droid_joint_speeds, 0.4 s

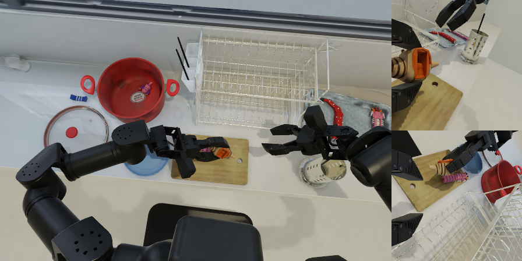R joints -34 -75 26 -123 -70 60 37, 404 -186 178, 12 66 -74, 86 -44 -25, 65. L joints -49 58 -70 -122 -11 -4 -33, 356 -34 127, 19 -83 -53, -48 39 -79, 62. Camera 147 35 1019, 29 4 -96, 13 -99 0

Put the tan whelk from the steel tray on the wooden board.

[0.11, -0.10, -0.25, 0.38, 0.02, 0.30, -0.10, 0.51, 0.16, -0.14, 0.08, -0.15, 0.76, 0.81, -0.08, 0.82]
